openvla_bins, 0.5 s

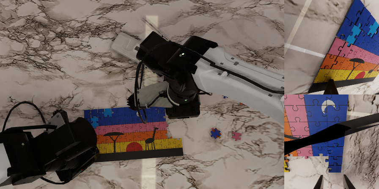R 81 26 871, 0 34 94, -8 -94 34, 28. L -105 129 844, 42 10 90, 73 -63 -27, 0. Camera 859, 2 -32 -95

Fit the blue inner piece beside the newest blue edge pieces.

127 130 135 129 128 128 76 128 128 128 128 128 128 0
